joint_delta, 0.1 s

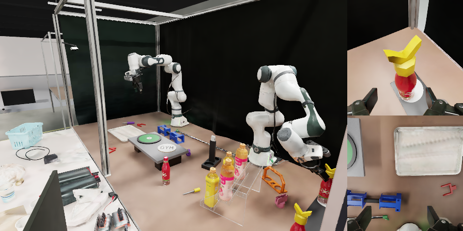R joints 8 -1 1 -93 -1 83 6, 502 -445 448, -15 -4 -99, 4 -100 3, 87. L joints 55 0 -6 -143 51 118 -137, 143 940 166, -62 33 -71, 48 88 0, 78. Camera 1284 1222 755, -56 -78 -28, -82 58 0

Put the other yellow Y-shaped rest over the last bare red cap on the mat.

R500500500500500500500499 L499513499512505498492501
